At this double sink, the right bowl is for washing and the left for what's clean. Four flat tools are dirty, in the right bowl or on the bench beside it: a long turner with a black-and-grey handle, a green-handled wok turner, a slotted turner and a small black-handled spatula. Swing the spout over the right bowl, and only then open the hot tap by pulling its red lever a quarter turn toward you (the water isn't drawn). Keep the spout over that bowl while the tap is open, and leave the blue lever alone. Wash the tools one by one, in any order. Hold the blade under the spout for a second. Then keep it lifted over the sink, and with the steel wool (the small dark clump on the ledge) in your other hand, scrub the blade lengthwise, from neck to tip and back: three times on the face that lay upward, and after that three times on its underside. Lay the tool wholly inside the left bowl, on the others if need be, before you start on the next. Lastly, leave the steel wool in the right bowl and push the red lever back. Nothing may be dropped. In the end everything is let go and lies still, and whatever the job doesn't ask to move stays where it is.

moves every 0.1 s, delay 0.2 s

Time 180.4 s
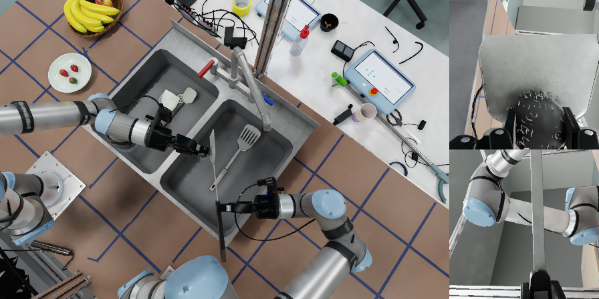C580 R492671232402481500481598497020 L485673276595516472518402504039

L502502523
L502502523
L502502524
L502502524
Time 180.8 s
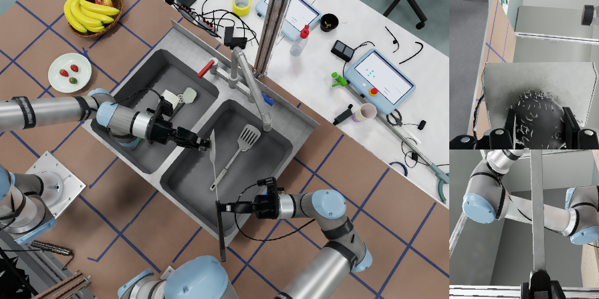C580 R492671232402481500481598497020 L485673281594516472518402504039

L502502525500501500490
L502502520
L501501508
L500500496
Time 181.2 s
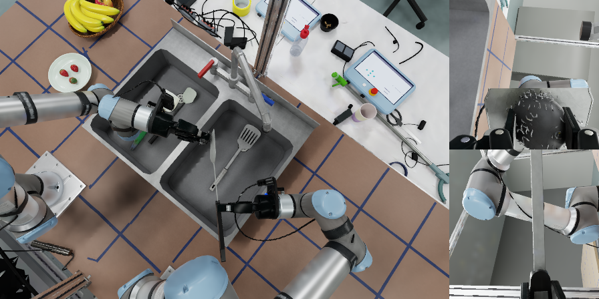C580 R492671232402481500481598497020 L486673287594516471518402504039

L500500486
L499500480500501500490
L499499475
L499498474
